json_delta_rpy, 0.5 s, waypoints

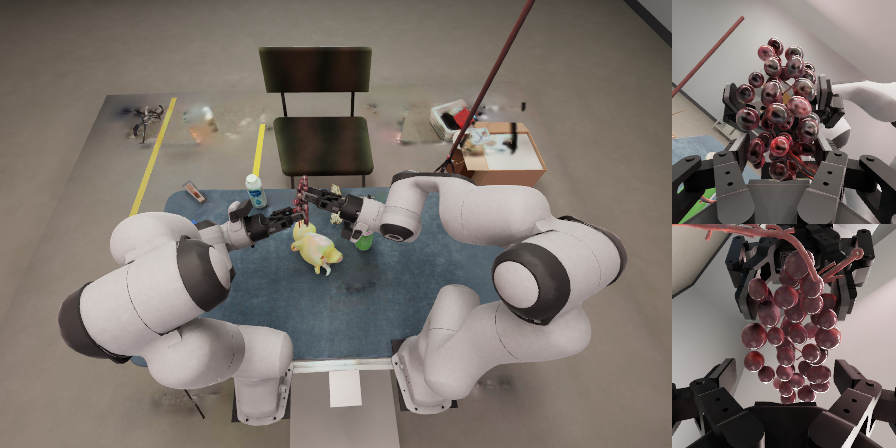R 404 81 373, 30 93 22, -73 8 68, 85. L 363 103 336, 20 -96 20, -77 -3 64, 56. Camera -134 31 1109, 51 -3 -86, -5 -100 0

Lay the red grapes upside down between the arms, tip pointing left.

{"right": {"position": {"x": 0.3, "y": 1.0, "z": 1.4}, "rotation": {"roll": -0.1, "pitch": 0.4, "yaw": 0.0}, "grip": 0.53}, "left": {"position": {"x": -0.1, "y": 0.0, "z": 0.2}, "grip": 0.19}}
